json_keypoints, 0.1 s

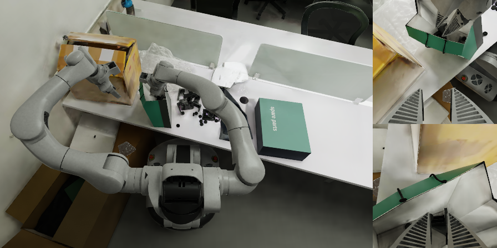R 615 196 173, 32 28 -91, 93 -28 24, 27. L 502 357 318, 24 -13 -96, -80 -59 -12, 47. Camera -199 -8 1294, 47 0 -88, 2 -100 2
{"right": {"points": [576.3, 163.5, 281.3, 593.3, 203.1, 166.9, 636.7, 189.8, 178.3]}, "left": {"points": [473.3, 372.8, 433.7, 475.0, 337.7, 314.2, 528.7, 376.9, 322.2]}}

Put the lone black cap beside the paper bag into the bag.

{"right": {"points": [567.4, 160.3, 306.9, 584.0, 199.9, 192.3, 628.3, 186.2, 204.0]}, "left": {"points": [473.3, 372.8, 433.6, 474.3, 337.1, 314.0, 529.2, 377.3, 322.1]}}
